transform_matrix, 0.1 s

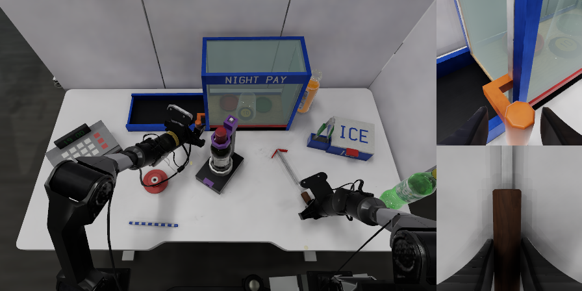R 230 -285 14, 21 10 -97, 42 -91 0, 20. L 476 79 90, 72 -48 -50, -55 -83 1, 42. Camera -4 -9 855, 47 2 -88, 2 -100 -1
right matrix: 0.883 0.417 0.214 0.230 0.404 -0.909 0.104 -0.285 0.238 -0.005 -0.971 0.014; gripper: 0.020
left matrix: 0.420 -0.552 0.720 0.476 -0.269 -0.834 -0.482 0.079 0.867 0.009 -0.499 0.090; gripper: 0.042

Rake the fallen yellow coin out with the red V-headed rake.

right matrix: 0.883 0.418 0.213 0.230 0.405 -0.909 0.104 -0.285 0.237 -0.005 -0.971 0.014; gripper: 0.007
left matrix: 0.419 -0.552 0.721 0.476 -0.268 -0.834 -0.483 0.078 0.867 0.009 -0.498 0.089; gripper: 0.033
